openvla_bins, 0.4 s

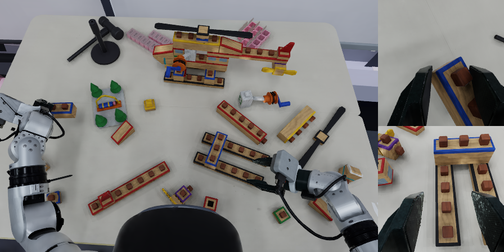R 161 111 639, -79 -7 60, 39 -82 41, 48. L -391 -42 673, -47 -29 83, 47 -88 -4, 37. Camera 700, 0 -42 -91

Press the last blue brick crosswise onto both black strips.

128 128 128 128 128 128 153 159 126 118 133 139 182 0
